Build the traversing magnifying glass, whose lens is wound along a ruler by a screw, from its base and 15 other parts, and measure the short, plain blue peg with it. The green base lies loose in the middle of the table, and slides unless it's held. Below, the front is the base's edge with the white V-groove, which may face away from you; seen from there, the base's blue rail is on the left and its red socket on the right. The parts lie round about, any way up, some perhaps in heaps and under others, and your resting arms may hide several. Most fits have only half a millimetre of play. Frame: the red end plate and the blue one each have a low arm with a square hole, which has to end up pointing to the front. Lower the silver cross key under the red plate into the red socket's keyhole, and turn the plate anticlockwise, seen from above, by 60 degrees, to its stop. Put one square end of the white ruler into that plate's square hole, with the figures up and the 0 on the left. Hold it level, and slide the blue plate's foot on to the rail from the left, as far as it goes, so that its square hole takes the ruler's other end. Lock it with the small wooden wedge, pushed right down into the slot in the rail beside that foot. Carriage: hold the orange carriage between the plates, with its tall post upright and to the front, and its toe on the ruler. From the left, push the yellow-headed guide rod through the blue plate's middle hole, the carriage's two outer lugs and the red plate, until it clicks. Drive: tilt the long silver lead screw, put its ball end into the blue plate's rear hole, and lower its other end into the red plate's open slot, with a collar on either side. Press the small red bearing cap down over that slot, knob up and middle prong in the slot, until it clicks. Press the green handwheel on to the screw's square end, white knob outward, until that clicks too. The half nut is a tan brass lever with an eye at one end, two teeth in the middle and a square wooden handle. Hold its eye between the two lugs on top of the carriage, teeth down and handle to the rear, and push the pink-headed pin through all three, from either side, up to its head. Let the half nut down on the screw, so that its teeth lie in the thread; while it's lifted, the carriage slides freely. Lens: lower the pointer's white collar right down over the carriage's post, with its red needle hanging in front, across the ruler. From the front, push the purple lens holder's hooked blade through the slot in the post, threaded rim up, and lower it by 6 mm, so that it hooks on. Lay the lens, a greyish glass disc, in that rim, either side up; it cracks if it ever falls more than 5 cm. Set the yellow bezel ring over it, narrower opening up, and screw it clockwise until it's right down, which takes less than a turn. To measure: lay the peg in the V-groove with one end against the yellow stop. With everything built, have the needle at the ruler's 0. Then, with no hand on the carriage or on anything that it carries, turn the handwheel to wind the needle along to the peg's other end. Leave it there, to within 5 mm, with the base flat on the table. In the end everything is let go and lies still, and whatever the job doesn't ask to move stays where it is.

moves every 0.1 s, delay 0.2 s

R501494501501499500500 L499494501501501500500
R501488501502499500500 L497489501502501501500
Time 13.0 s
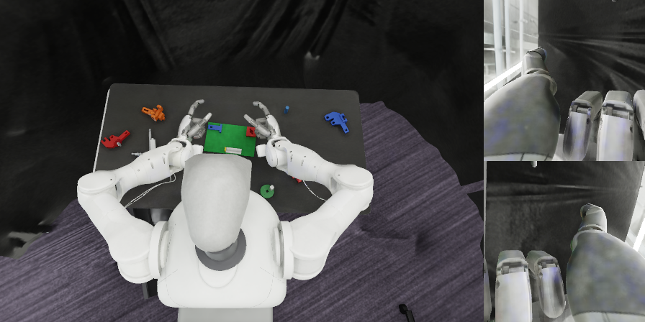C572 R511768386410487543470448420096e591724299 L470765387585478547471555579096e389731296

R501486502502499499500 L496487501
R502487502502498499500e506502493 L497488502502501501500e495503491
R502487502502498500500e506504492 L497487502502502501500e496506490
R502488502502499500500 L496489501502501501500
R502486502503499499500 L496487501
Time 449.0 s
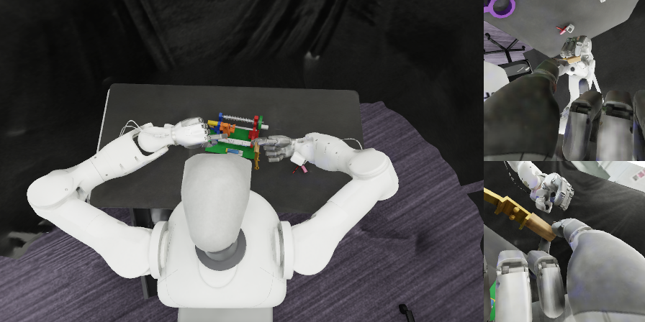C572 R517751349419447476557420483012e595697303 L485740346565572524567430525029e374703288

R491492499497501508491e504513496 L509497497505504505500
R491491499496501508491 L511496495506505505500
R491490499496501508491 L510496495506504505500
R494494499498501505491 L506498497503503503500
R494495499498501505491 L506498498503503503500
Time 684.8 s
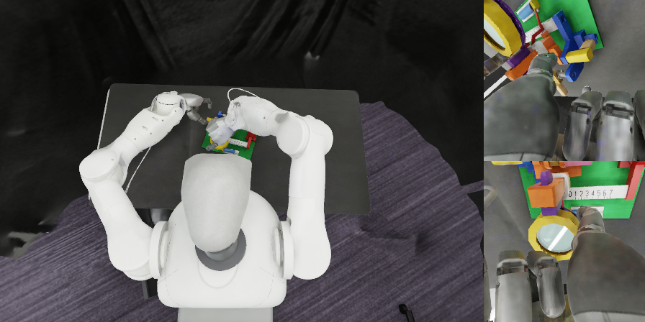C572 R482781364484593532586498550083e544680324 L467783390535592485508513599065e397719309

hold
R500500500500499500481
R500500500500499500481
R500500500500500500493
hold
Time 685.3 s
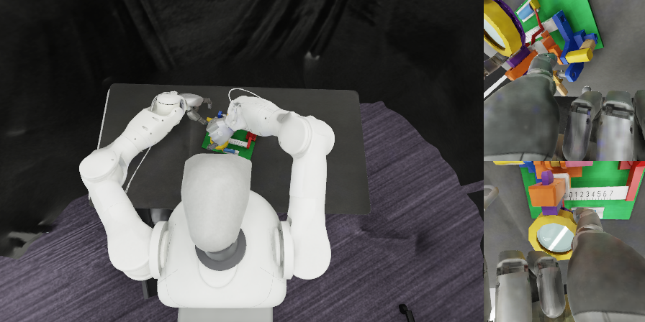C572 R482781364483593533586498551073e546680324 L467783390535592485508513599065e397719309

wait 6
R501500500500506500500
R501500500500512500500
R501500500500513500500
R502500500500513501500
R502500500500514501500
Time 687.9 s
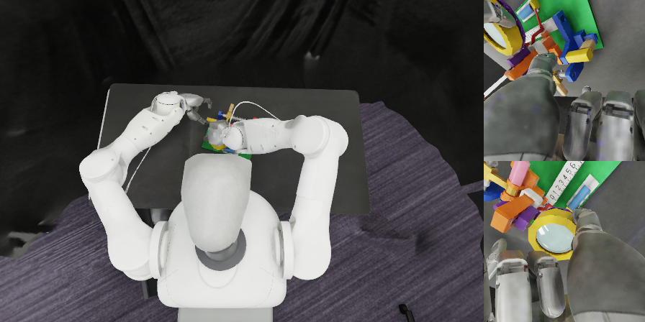C572 R483781362513592536593501464071e554677322 L467783390535592485508513599065e397719309

R500500499500508501500
hold
hold
hold
R500501499500500499517
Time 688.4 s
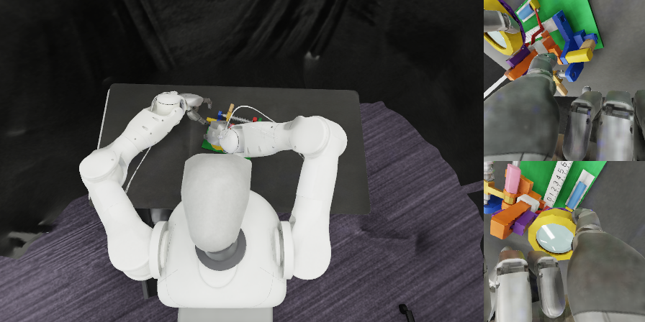C572 R483781362517592534587502451071e554678323 L467783390535592485508513599065e397719309

R500501499500500500517
R500500500500500500509
hold
hold
hold
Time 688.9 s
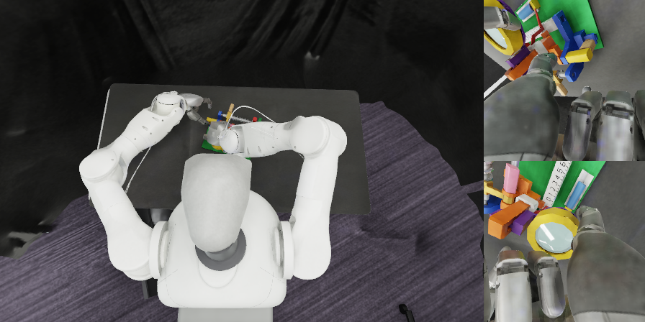C572 R483782362517592534587502451083e554678323 L467783390535592485508513599065e397719309

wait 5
R500500500500492499500
R499500501500485499500
R499499502500483499500
R499499502500483499500
R499500502500483499500
R499500501500483499500
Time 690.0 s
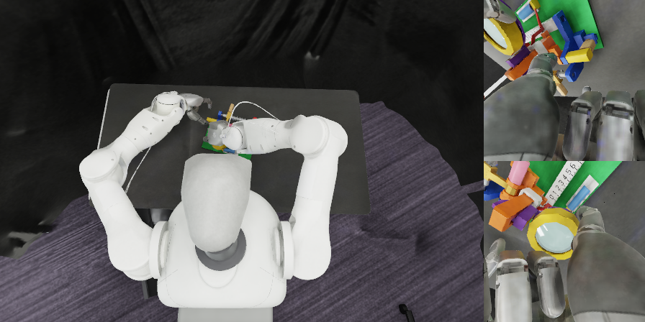C572 R483781362511592537596500471083e553677322 L467783390535592485508513599065e397719309

R499500501500483499500
R499500501500483499500
R499500501500483499500
R498500501500483499500
R498500500499483499500
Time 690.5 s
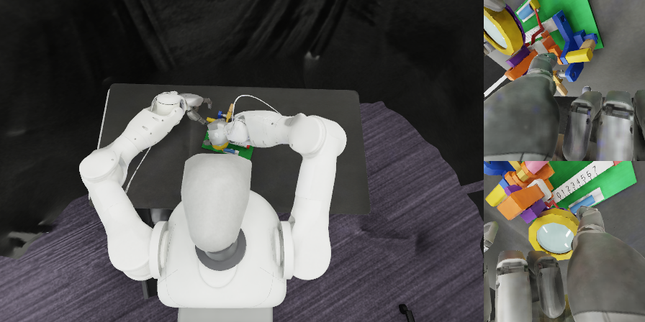C572 R483781363500592539600498503083e552677323 L467783390535592485508513599065e397719309

R498501500499483499500
R499501500500483499500
R499501500500483499500
R498500500499483499500
R498500499499483499500
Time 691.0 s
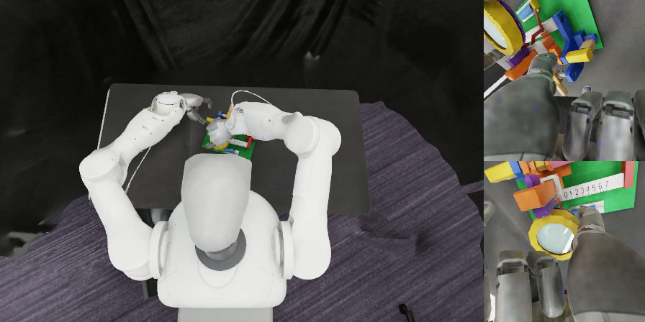C572 R483781364490593537594497535083e549679324 L467783390535592485508513599065e397719309

R499500499500490500500
R499501500
hold
hold
R500500499500500500482
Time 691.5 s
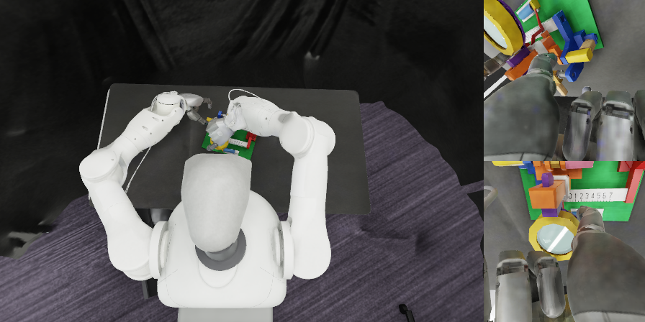C572 R482781364484593533586496551083e547681324 L467783390535592485508513599065e397719309

R500500499500500500482
R500500501500500500493
hold
hold
hold
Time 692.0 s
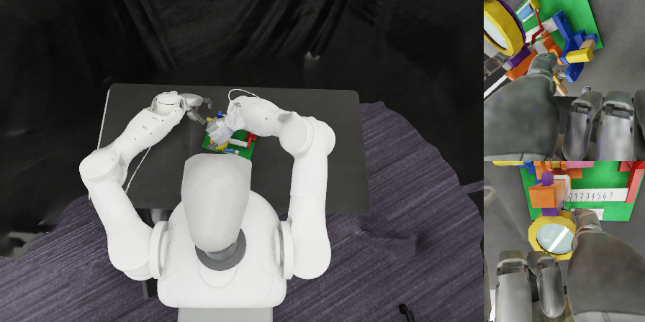C572 R482781364484593533586496551071e547681324 L467783390535592485508513599065e397719309

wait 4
R501500500500506500500
R501500500500512501500
R502499500500514501500
R502500500500514501500
R501500500501513501500
R501500499501513501500
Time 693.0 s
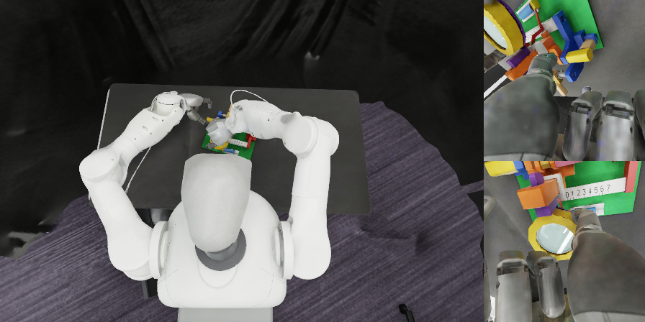C572 R482781364489593536593497536071e549680324 L467783390535592485508513599065e397719309

R502500499500514501500
R502500500500514501500
R501500500500513501500
R501500500500513501500
R501500499500514500500
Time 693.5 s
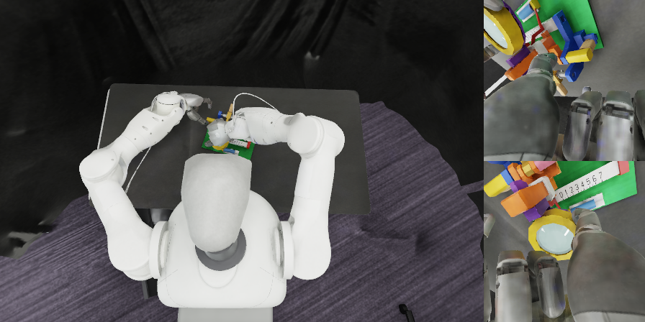C572 R483782363497592538599498511071e552678323 L467783390535592485508513599065e397719309

R501499499500514500500
R501500499501513501500
R501500499501513501500
R501500499500514501500
R501500499500514501500
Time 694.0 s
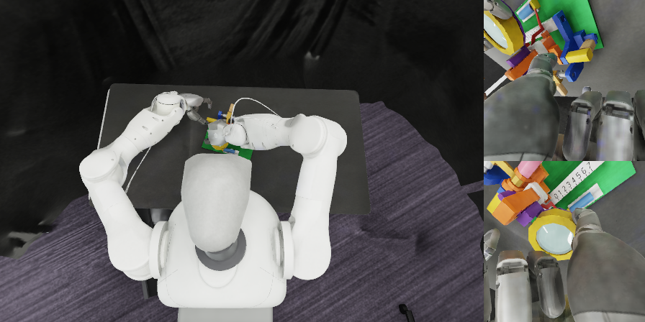C572 R483782363507592539599499486071e553677323 L467783390535592485508513599065e397719309

R501500499500513501500
R501500499500513501500
R501500498500514501500
R501500498500514501500
R501500498501513501500
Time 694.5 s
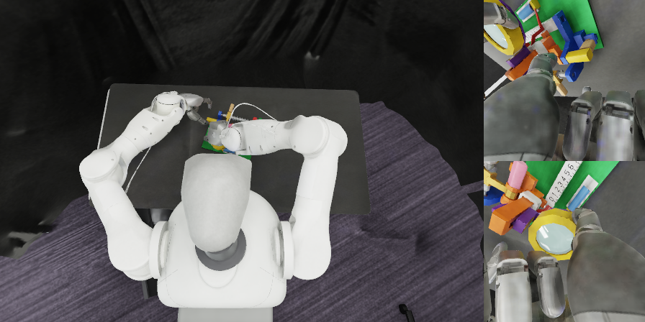C572 R484782362515592536592501460071e553678323 L467783390535592485508513599065e397719309

R500500499501513501500
R500500499500508500500
hold
hold
hold
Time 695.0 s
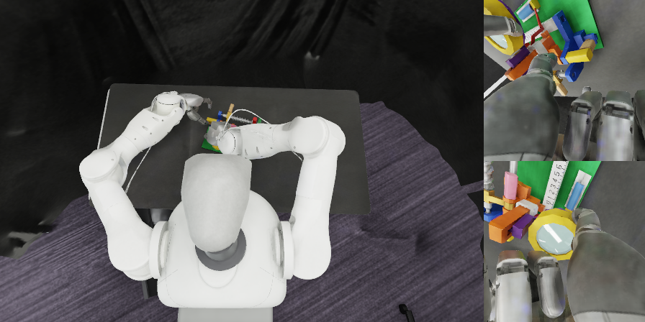C572 R484782362521592534582502443071e553679323 L467783390535592485508513599065e397719309

R499500500500500501517
R499500500500500501517
R500500500500500500509
hold
hold
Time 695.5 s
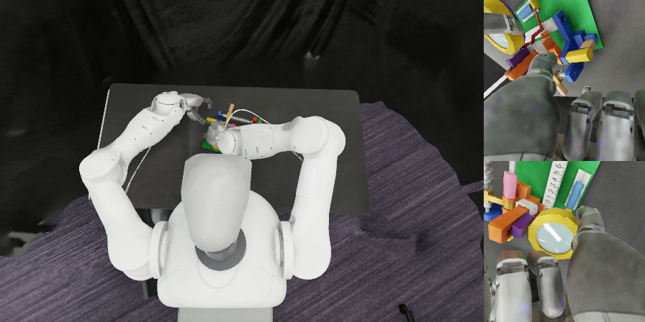C572 R483782361521592533582502443082e553679323 L467783390535592485508513599065e397719309

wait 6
R500500501499492499500
R499500501499485499500
R499500502500483499500
R500500502500483498500
R500500501499483499500
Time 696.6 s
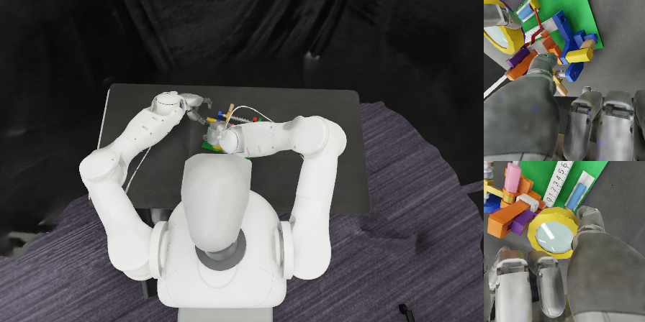C572 R483782362517592535590501456083e553678323 L467783390535592485508513599065e397719309

R499500501499483499500
R499500502500484499500
R499500501500483499500
R500500501499490499500
hold
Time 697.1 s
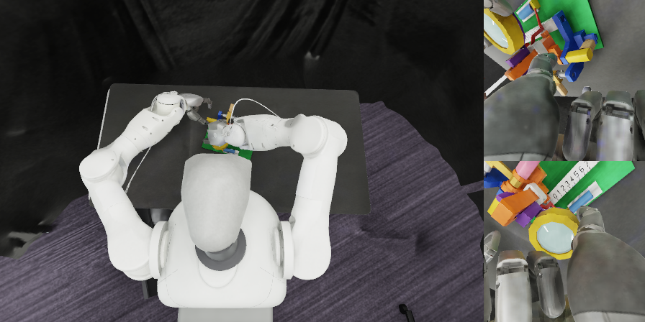C572 R483782363506592539599499487083e553677323 L467783390535592485508513599065e397719309

hold
hold
R500501499500500500482
R500500500500500500482
R500500500500500500492
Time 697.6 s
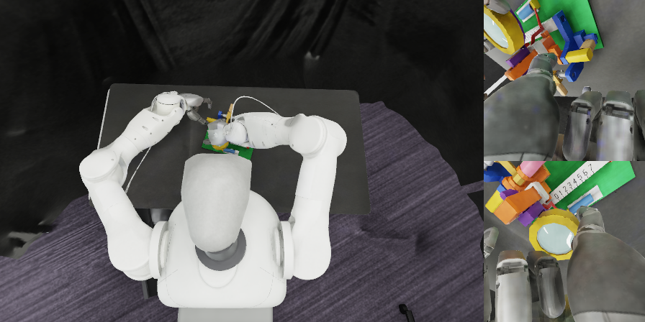C572 R483782363505592538600498492079e553677323 L467783390535592485508513599065e397719309

hold
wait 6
R500500500501506500500
R501500499501512501500
R501500499500514501500
R502500500500514501500
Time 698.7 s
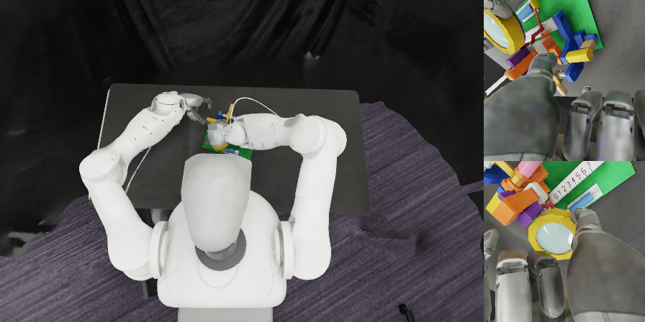C572 R483782363507592538599498486071e553677323 L467783390535592485508513599065e397719309

R501500500500508500500
hold
hold
hold
hold
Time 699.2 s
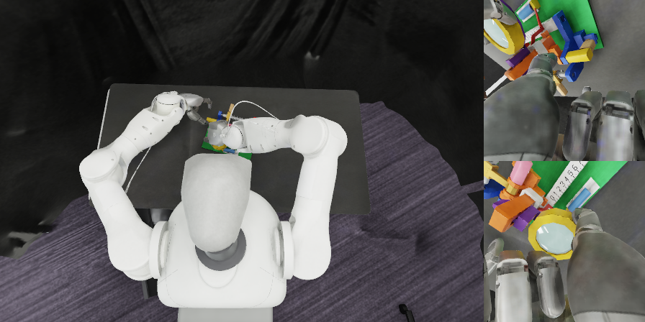C572 R483782362512592537596499471071e553677323 L467783390535592485508513599065e397719309

R501500499501505500500
R501500498501511500500
R501500498501513501500
R501500498500512501500
R501500499500512501500
R500500499501513501500
R501500499500507500500
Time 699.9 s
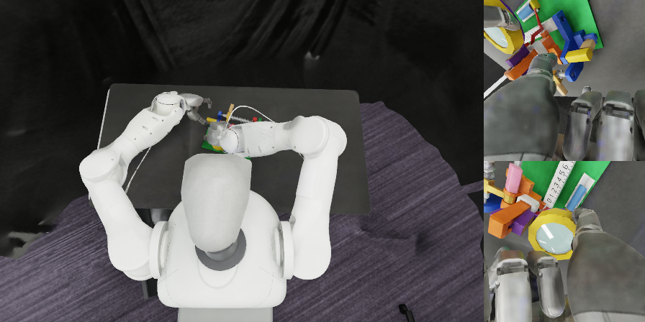C572 R484782362518592535588500453071e553678323 L467783390535592485508513599065e397719309

hold
hold
hold
hold
R500501499500500500517
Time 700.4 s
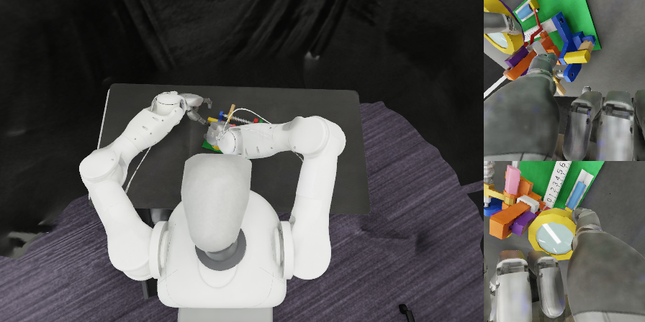C572 R483782361521592534584501446071e553679323 L467783390535592485508513599065e397719309

R500501499500500500517
R500500500500500500508
hold
hold
hold
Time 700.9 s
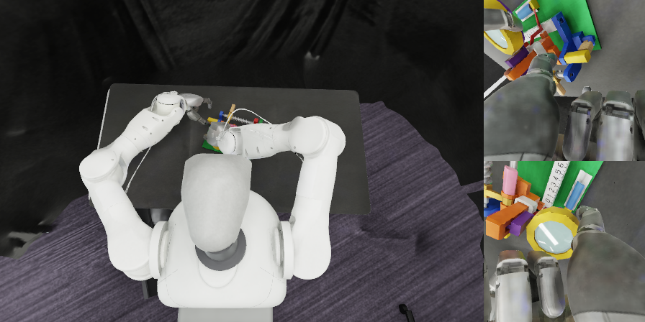C572 R484782361521592534584501446083e553679323 L467783390535592485508513599065e397719309

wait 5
R499494499
R498488497
R498487496
R499487497
R499487497
R498488496
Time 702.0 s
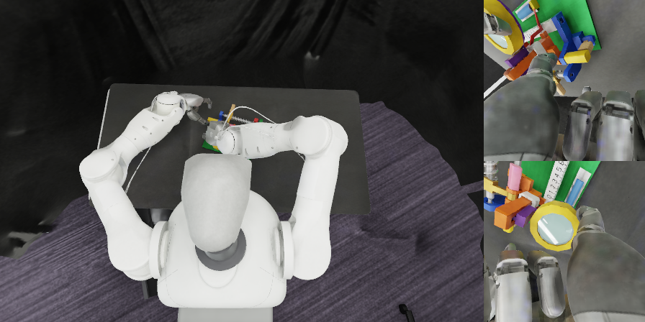C572 R483777360521592534584501446083e554676322 L467783390535592485508513599065e397719309

R499493498
hold
hold
hold
R501495499499501500460
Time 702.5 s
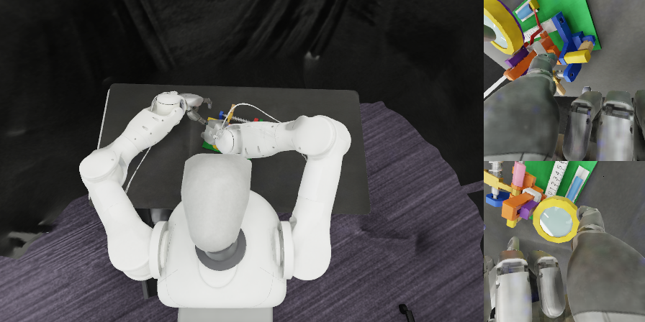C572 R482773359521592534584501446083e555673321 L467783390535592485508513599065e397719309

R501489500498502501460
R501486500498502501477
R502486500498502501493
R502486500497502501500
R501486500497502501500
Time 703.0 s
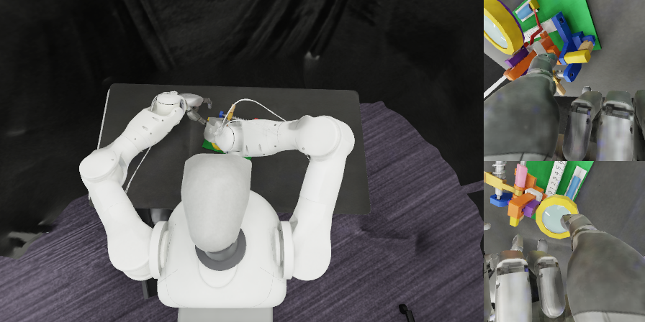C572 R483769359521593531582501443036e557671320 L467783390535592485508513599065e397719309

R504491500493506503500
R507497500488511505500
R508498501486512505500
R508498501486512505500
R508498501487512506500
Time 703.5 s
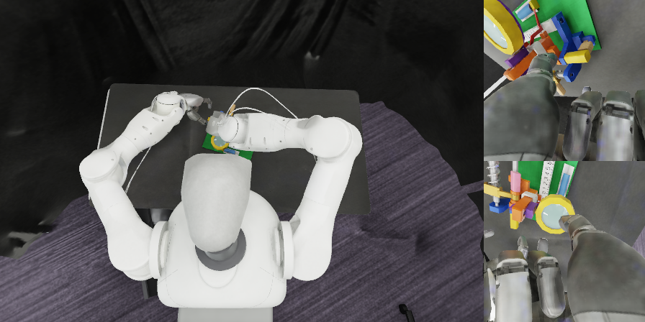C572 R485764359518597515575497434034e562670318 L467783390535592485508513599065e397719309

R508498500487512506500
R508498500486512505500
R508498501486511505500
R508498501487512506500
R508499500487512506500
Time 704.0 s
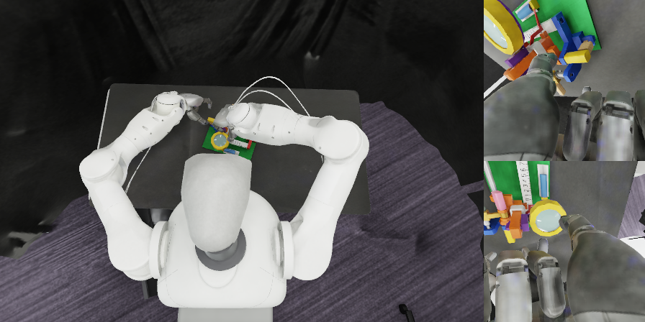C572 R489762359507599487559485421034e568674317 L467783390535592485508513599065e397719309

R508500501487512506500
R508500502487513506500
R508501503488514507500
R508501503489514507500
R508501503489513507500
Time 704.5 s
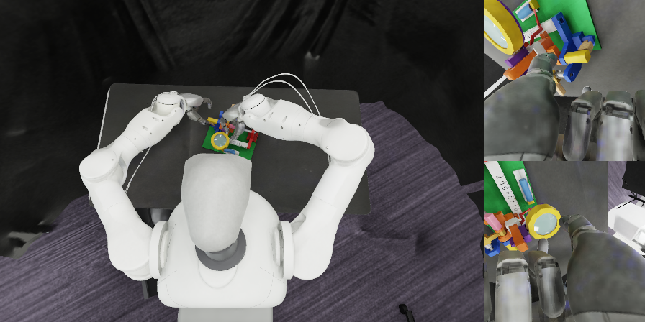C572 R492761360488592463542471414034e574678316 L467783390535592485508513599065e397719309

R508502503489513507500
R508502503489514507500
R509502503488514506500
R509502503488514507500
R508502503489513507500
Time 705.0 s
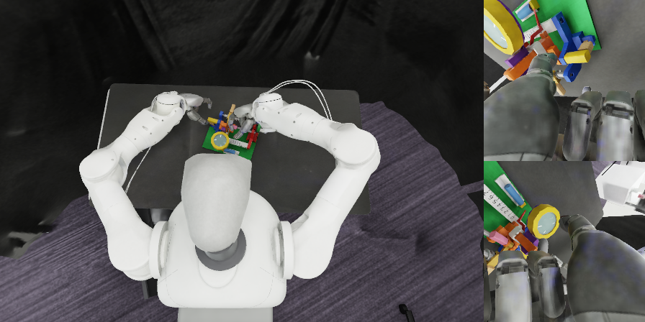C572 R496762361465580451524457413034e580683314 L467783390535592485508513599065e397719309

R508502503489514506500
R508502503489514506500
R508503503490514507500
R508503503490515507500
R509503503490515506500
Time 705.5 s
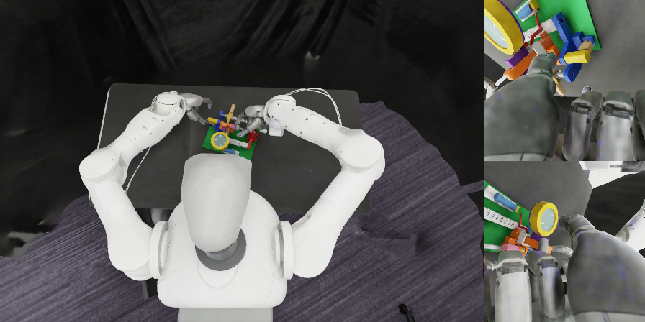C572 R501762363442563448509442419034e585688312 L467783390535592485508513599065e397719309

R509504503491515505500
R508504503491516505500
R508504503491516506500
R508504503491515506500
R509504502490516506500
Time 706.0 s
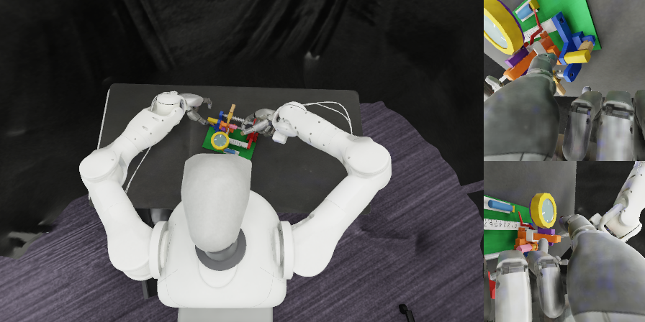C572 R505764365421546459495429430034e591692307 L467783390535592485508513599065e397719309

R509503502490516506500
R508503503491515505500
R508504503491515505500
R508504503491516505500
R508505503491516505500
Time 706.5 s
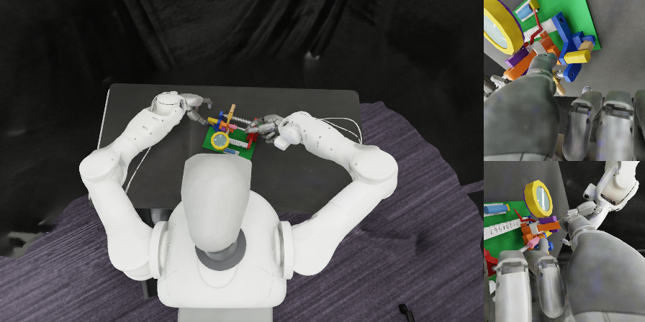C572 R509766367407530478486417447034e596695303 L467783390535592485508513599065e397719309

R508505502491516505500
R509505502491517504500
R508505503491516503500
R505503502495509502500
R504503501496508502500
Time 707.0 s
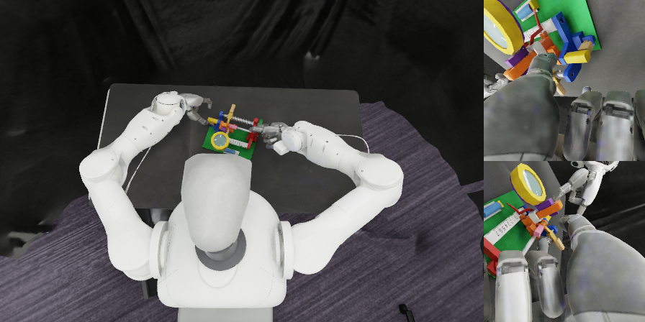C572 R514768369402520503480408467034e600698298 L467783390535592485508513599065e397719309

R505503502494511503500
R505503501494510502500
R505503501495509502500
R505503502495510502500
R505503502495509502500
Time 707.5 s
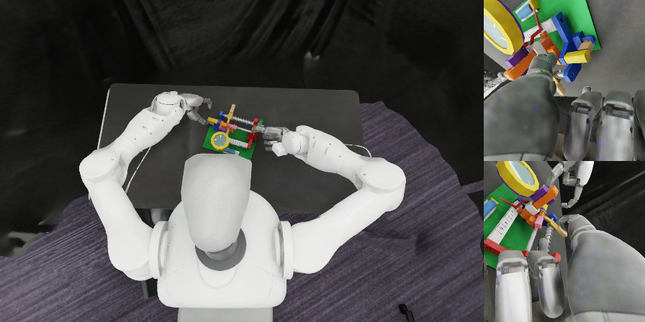C572 R517770369403516519480404480034e601699296 L467783390535592485508513599065e397719309

R503502501497507501500
R503502501497506501500
R503502501496506502500
R503502501497506501500
R503502501497506501500
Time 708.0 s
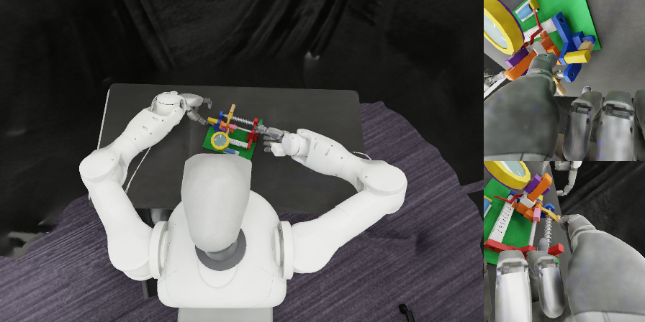C572 R519771370406515532481402491034e602700294 L467783390535592485508513599065e397719309

R503502501497506501500
R502502500498505501500
R502502500498504501500
R502502501497504501500
R502502501497505501500
